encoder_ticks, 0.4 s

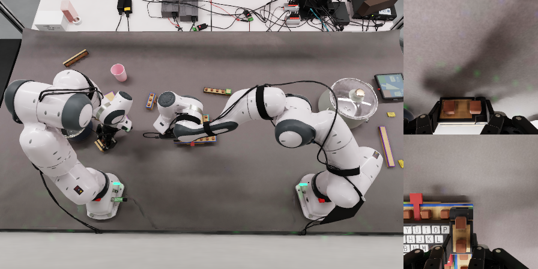R joints 48 54 30 -72 -28 119 -101, 274 172 79, 0 1 -100, -5 100 1, 31. L joints -41 16 28 -157 24 130 14, 221 578 14, -47 53 -70, -75 -66 0, 64. Camera -154 26 1214, 34 1 -94, 1 -100 -1
2591,2662,2389,1224,1734,3402,898,31,1579,2225,2364,267,2325,3528,2206,64

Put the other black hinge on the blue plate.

2595,2670,2388,1230,1736,3392,897,0,1579,2225,2364,267,2325,3529,2206,23
